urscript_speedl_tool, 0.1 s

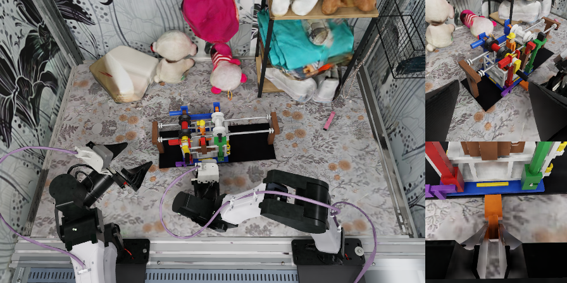R -51 931 385, -5 35 94, 100 2 5, 12. L -230 728 370, 62 -2 78, 78 0 -62, 89. Camera 963, -3 87 49, 100 3 0

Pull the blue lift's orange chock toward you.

speedl(in_tool([-0.001, 0.001, -0.003, 0.00, 0.00, 0.00]), a=5) # right
rq_move(255) # right
speedl(in_tool([0.000, 0.000, 0.000, 0.00, 0.00, 0.00]), a=5) # left
rq_move(0) # left
